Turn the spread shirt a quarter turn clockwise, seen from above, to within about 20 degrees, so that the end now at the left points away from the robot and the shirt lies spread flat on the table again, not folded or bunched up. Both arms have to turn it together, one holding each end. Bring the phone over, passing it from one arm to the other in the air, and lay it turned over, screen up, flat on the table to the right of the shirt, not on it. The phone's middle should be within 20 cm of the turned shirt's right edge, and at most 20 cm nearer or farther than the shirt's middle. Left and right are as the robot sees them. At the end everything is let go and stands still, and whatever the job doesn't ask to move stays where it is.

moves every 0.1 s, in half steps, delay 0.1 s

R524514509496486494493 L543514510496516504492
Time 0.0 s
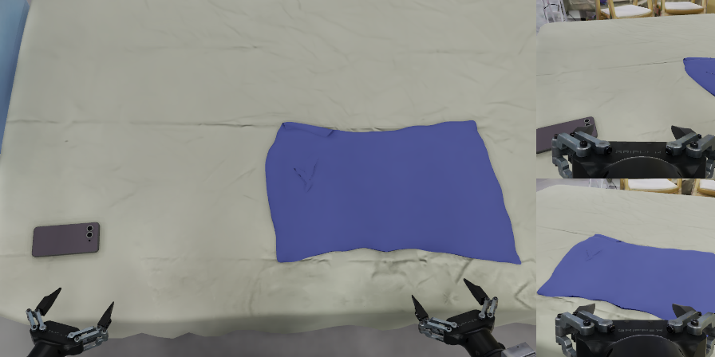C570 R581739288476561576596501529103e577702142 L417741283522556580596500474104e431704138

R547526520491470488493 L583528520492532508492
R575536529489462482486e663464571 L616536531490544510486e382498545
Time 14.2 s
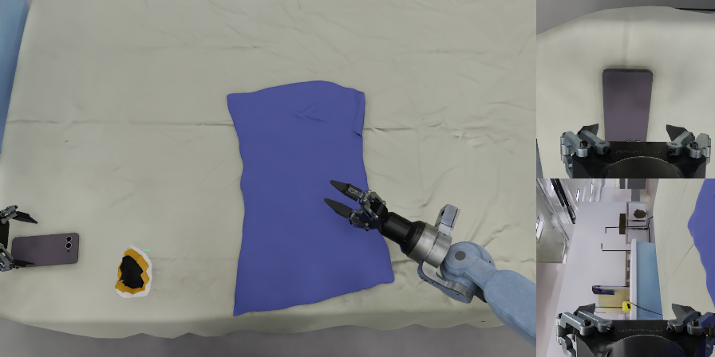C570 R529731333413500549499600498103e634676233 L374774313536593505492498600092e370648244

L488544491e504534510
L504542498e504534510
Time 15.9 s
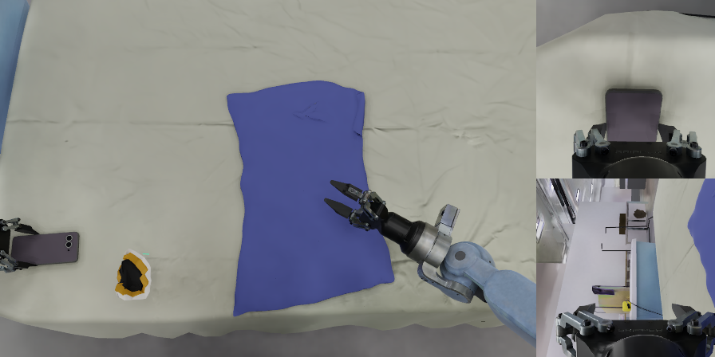C570 R529731333413500549499600498103e634676233 L372782312537593505492498600071e371654246

L502448496
L537422510496492492490
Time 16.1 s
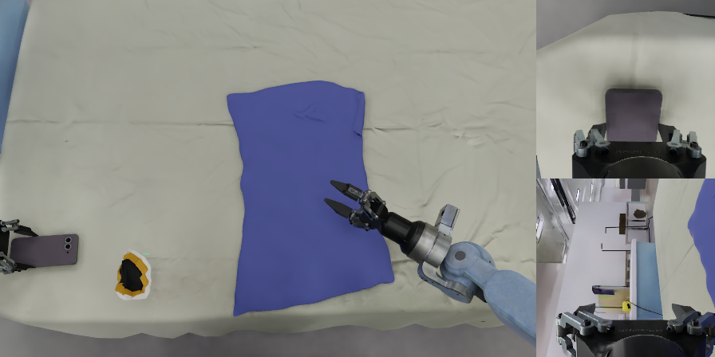C570 R529731333413500549499600498103e634676233 L372780310537593503492500600071e370653245

L571414517489486484490
L607424523483480477490
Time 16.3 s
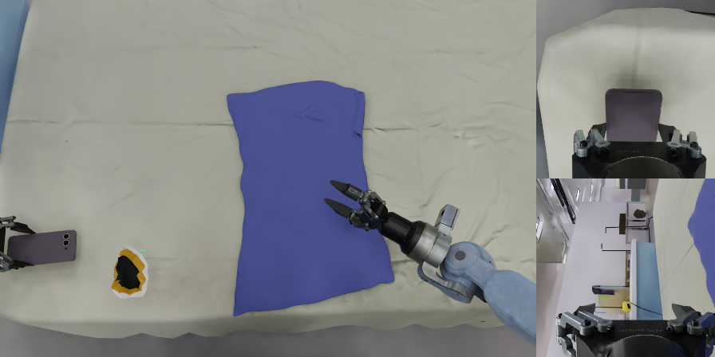C570 R529731333413500549499600498103e634676233 L376772311540592501488504599071e369650242

L621436525479476473490
L631450520475476469490e509512520
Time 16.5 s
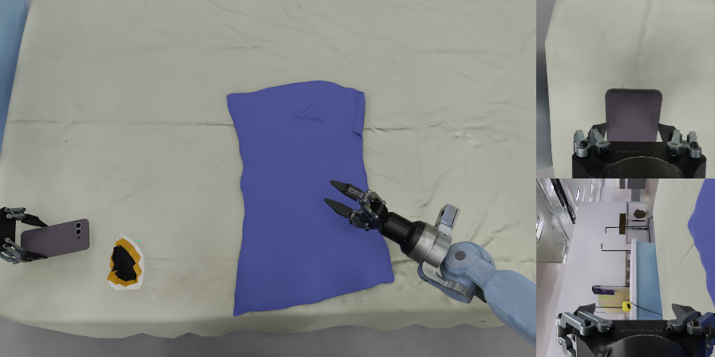C570 R529731333413500549499600498103e634676233 L387765313548588499480512597071e369648243

L633456522474474467490e509518522
L635464518472472467490
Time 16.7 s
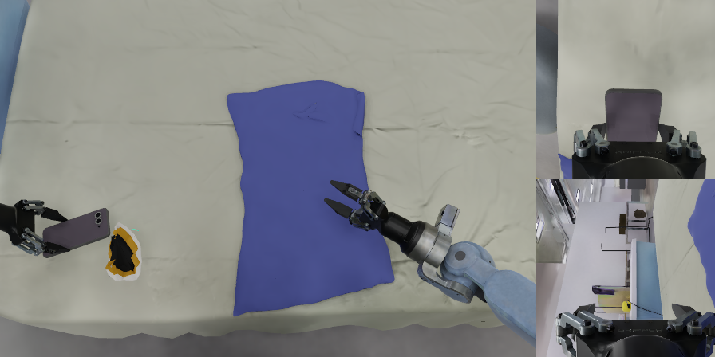C570 R529731333413500549499600498103e634676233 L401759315558582496473524593071e370649245

L633468516470472467490
L635466516468470465490
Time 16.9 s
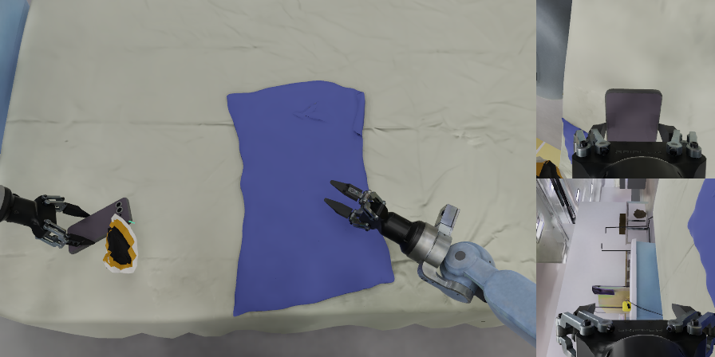C570 R529731333413500549499600498103e634676233 L414756318567574495466536587071e371651248

L633466514468470463490
L633466514468470463490
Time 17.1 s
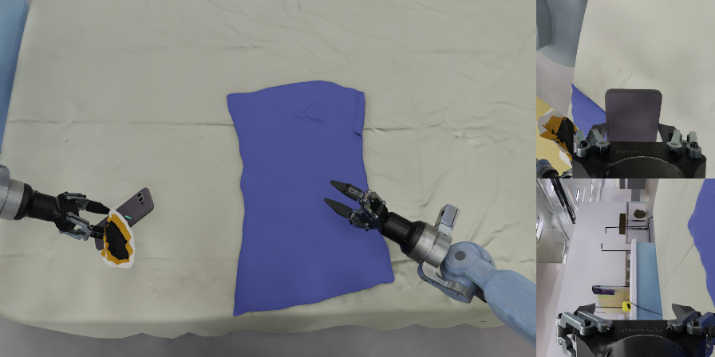C570 R529731333413500549499600498103e634676233 L428752320577564496462551578071e373653250

L633468514468470463490
L635466514468470465490e500540496
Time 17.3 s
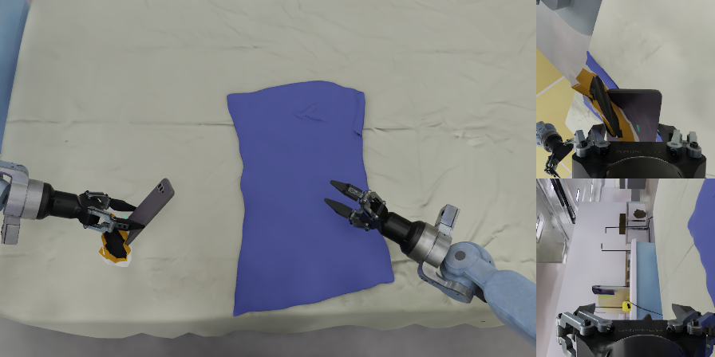C570 R529731333413500549499600498103e634676233 L441748323585553499461564566071e373656251

L635466512468470465490e500544492
L637460512470470461490
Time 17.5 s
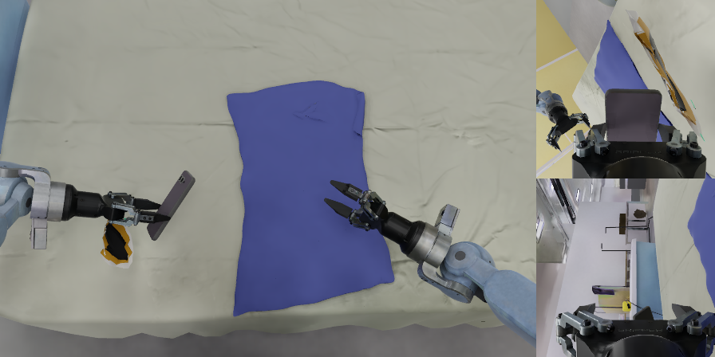C570 R529731333413500549499600498103e634676233 L455745325590542504462576553071e374660251

L635464510470472463490
L638464508470474463490
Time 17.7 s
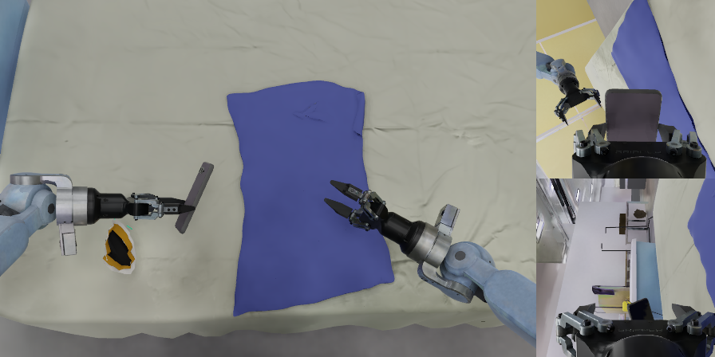C570 R529731333413500549499600498103e634676233 L467742328594531512467585541071e374664251

L638460508470474463490
L638462508472474467490e516554505
